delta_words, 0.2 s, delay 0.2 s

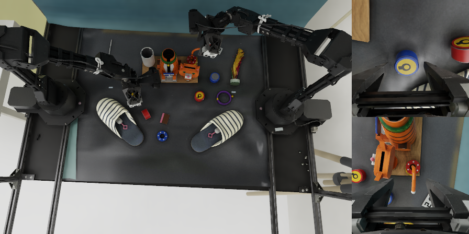R 103 797 481, -41 91 1, -3 -2 100, 57. L -168 917 320, 0 100 -1, 22 -1 -97, 62. Camera 943, 1 97 23, 100 -1 0

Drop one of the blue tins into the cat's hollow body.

R left 13 up 17 near 53 tipaway 3 ccw 8 tipright 5 open 1 L right 0 tipaway 0 open 1
